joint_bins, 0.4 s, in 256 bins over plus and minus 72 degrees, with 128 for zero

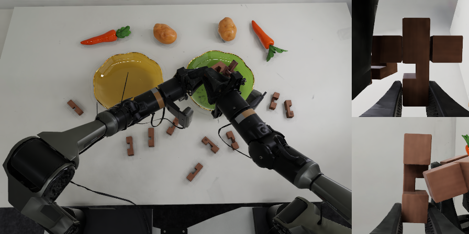R joints 36 70 -35 19 -24 91, 327 -87 291, 86 49 -12, -25 20 -95, 18. L joints -36 105 -57 36 -49 64, 359 -82 244, 48 -88 -1, 0 1 -100, 18. Camera 0 0 850, 37 -1 -93, -2 -100 0

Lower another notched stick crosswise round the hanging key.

135 127 133 139 119 112 9 128 128 128 127 128 128 5
